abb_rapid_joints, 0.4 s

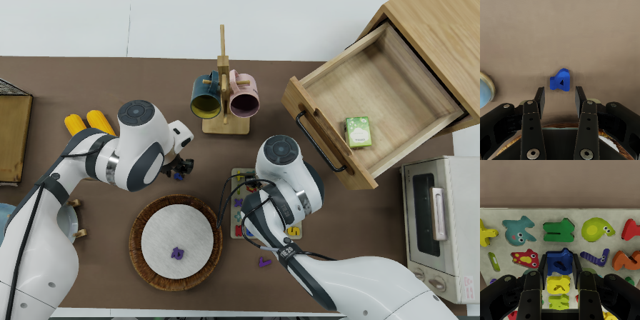R joints 15 25 12 -106 0 120 28, 519 -97 21, -17 0 -98, 0 -100 0, 33. L joints -11 26 -11 -98 1 109 -18, 558 188 42, -26 0 -97, -3 -100 1, 40. Camera 481 -15 859, 15 0 -99, 1 -100 0
T_ROB_R: MoveAbsJ [15.2,25.3,12.5,-105.6,0.2,120.4,28.1], vmax, fine, tool0;
T_ROB_R: g_MoveTo 32.5;
T_ROB_L: MoveAbsJ [-11.2,26.4,-11.3,-98.2,0.8,108.8,-18.2], vmax, fine, tool0;
T_ROB_L: g_MoveTo 39.6;

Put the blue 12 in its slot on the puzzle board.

T_ROB_R: MoveAbsJ [15.2,25.3,12.5,-105.6,0.2,120.5,28.1], vmax, fine, tool0;
T_ROB_R: g_MoveTo 47.5;
T_ROB_L: g_MoveTo 40.3;
